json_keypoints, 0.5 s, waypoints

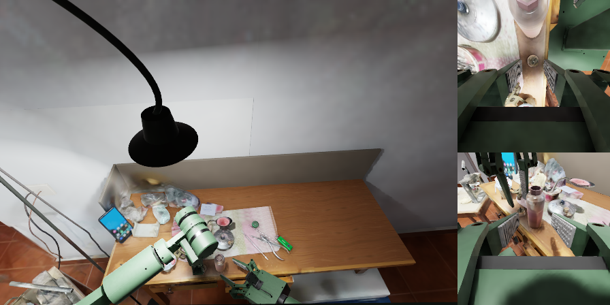R 369 4 69, 54 67 -50, 78 -63 0, 59. L 394 109 58, 0 -1 -100, -100 -4 0, 40. Base. Camera 111 -1 903, 71 0 -70, -1 -100 -1
{"right": {"points": [304.2, -76.7, 129.7, 338.5, 28.6, 69.1, 399.8, -20.5, 69.3]}, "left": {"points": [393.1, 109.7, 177.6, 363.6, 107.7, 57.5, 423.5, 110.0, 57.7]}, "base": [0.0, 0.0, 0.000]}

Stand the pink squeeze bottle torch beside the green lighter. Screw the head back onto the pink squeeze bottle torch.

{"right": {"points": [329.1, -44.0, 110.9, 362.7, 61.8, 50.3, 425.3, 11.6, 50.4]}, "left": {"points": [392.8, 109.5, 141.2, 362.4, 107.6, 21.1, 424.3, 109.8, 21.3]}}
